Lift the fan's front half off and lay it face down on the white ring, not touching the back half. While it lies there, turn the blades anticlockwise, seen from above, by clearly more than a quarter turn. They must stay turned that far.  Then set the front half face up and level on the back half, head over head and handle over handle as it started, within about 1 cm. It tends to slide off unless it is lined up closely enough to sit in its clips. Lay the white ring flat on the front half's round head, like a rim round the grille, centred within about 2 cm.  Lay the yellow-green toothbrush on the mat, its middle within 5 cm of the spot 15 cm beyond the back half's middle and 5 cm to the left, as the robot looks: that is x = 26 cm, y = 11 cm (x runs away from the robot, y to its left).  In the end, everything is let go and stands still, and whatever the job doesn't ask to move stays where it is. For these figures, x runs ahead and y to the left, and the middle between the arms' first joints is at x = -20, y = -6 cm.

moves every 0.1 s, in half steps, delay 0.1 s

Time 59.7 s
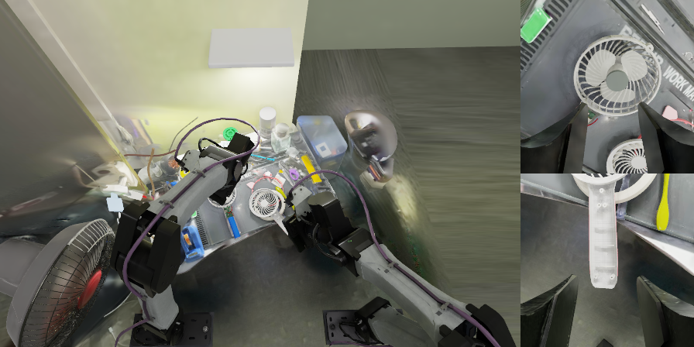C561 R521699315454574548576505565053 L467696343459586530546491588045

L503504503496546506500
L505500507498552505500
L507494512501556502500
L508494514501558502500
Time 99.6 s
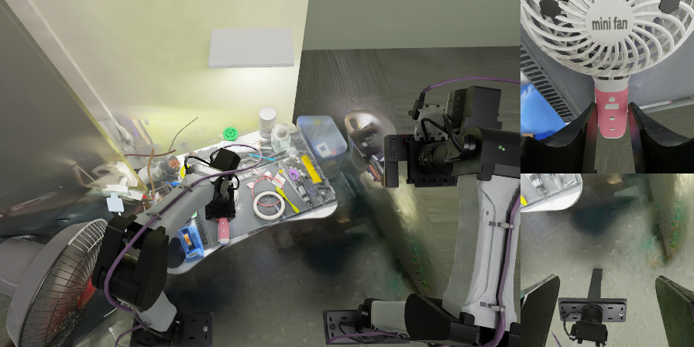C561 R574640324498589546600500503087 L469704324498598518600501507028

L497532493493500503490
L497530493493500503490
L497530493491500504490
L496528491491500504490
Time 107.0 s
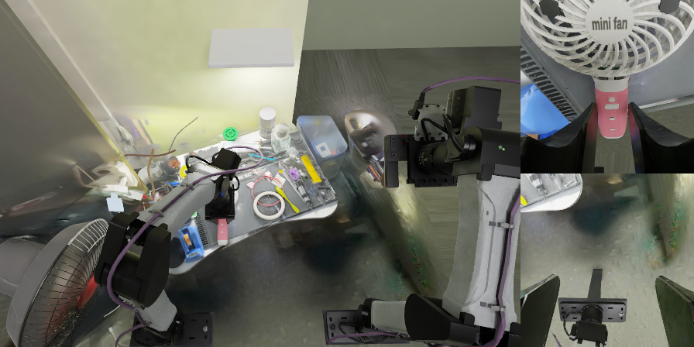C561 R574640324498589546600500503087 L468705323497599514600502503028

L498516501
L499518503
L498520501
L497524499
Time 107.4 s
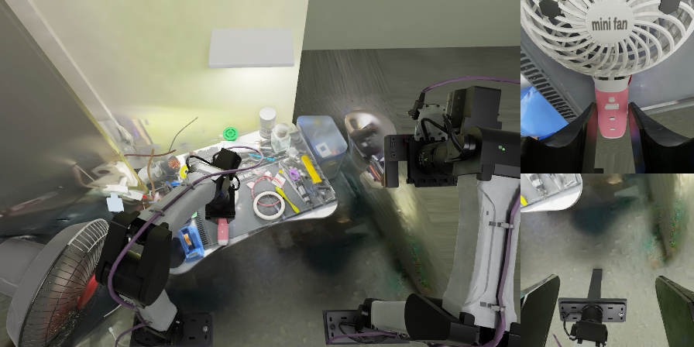C561 R574640324498589546600500503087 L468706324497599514600502503028

L497522499
L497522497
L496520495
L495520493
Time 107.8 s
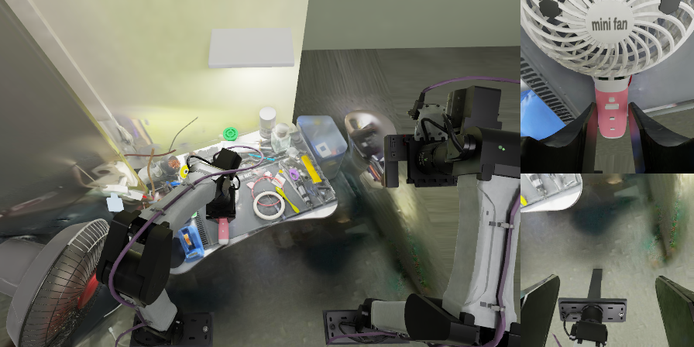C561 R574640324498589546600500503087 L469706324498599515600502503028

L495520493
L493520494
L493518494
L493516492
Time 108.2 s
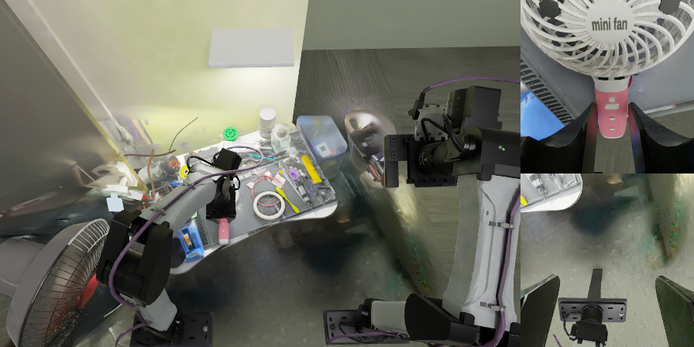C561 R574640324498589546600500503087 L469706324498599515600502503028

L495516491
L495516491
L493516494
L493516492
L493516492
L493516492
L495516491
L493516492
L492506486497500503490
L490494480495500504490
L492482484
L494470485499500503490
L495470487
L495470487
L495470487
L495470487
L496470491
L499474498
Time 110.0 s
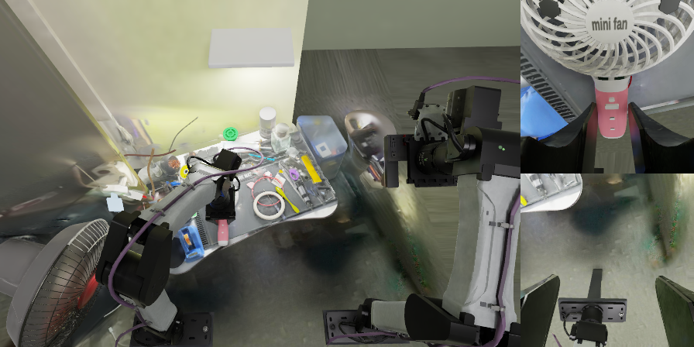C561 R574640324498589546600500503087 L468705322497599513600503502028

L501482504
L502492506
hold
hold
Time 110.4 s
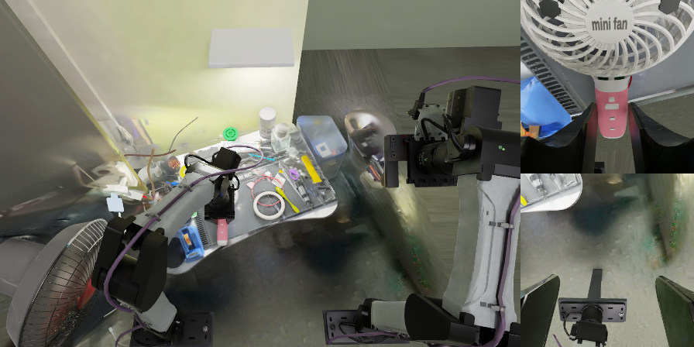C561 R574640324498589546600500503087 L468703322498599514600502502028

L500500504
L500500504
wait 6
L508502503500482500490
L517504504500466500490
L525506503500456500490
L527512498498452501490
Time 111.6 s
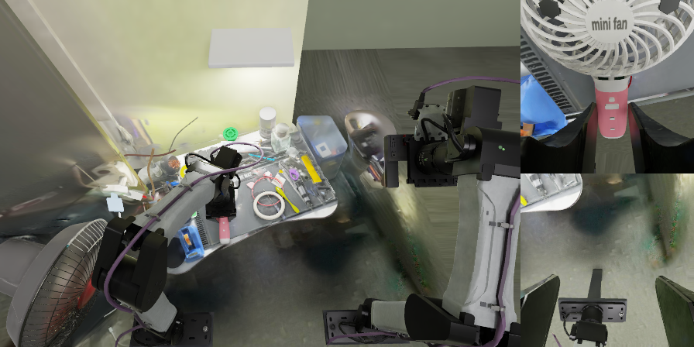C561 R574640324498589546600500503087 L471701324497598517599501513027

L526518494494454502490
L524522495494456502490
L514530497493472503490
L503538497493486503490
